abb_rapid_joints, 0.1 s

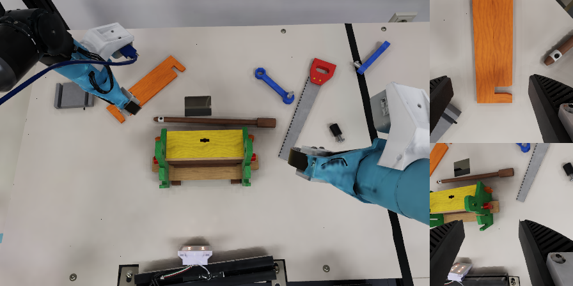R joints 15 54 -53 9 62 22, 224 -186 208, 47 27 -84, -6 -94 -33, 60. L joints -12 116 -90 -11 58 40, 428 159 54, 16 -19 -97, -72 -70 1, 82. Camera 105 -31 619, 34 -1 -94, -3 -100 0
T_ROB_R: MoveAbsJ [14.8,54.0,-53.1,8.6,61.9,22.4], vmax, fine, tool0;
T_ROB_R: g_MoveTo 59.9;
T_ROB_L: MoveAbsJ [-12.3,115.6,-89.5,-10.6,57.6,39.5], vmax, fine, tool0;
T_ROB_L: g_MoveTo 81.7;

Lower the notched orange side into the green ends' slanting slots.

T_ROB_R: g_MoveTo 60.2;
T_ROB_L: MoveAbsJ [-12.5,117.1,-88.6,-11.5,55.1,40.1], vmax, fine, tool0;
T_ROB_L: g_MoveTo 74.4;
